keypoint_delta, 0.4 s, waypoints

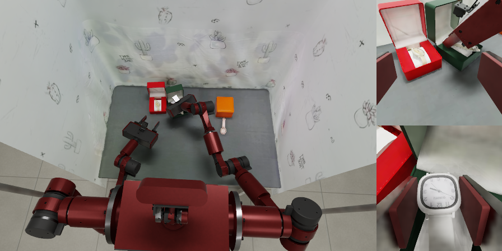R -71 1245 654, -39 77 51, 80 1 60, 33. L -185 1151 497, 39 38 84, 90 1 -43, 70. Camera 1300, 1 92 38, 100 -1 0

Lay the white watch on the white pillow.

R500501499490499494510498510 L500500500496500502504500498
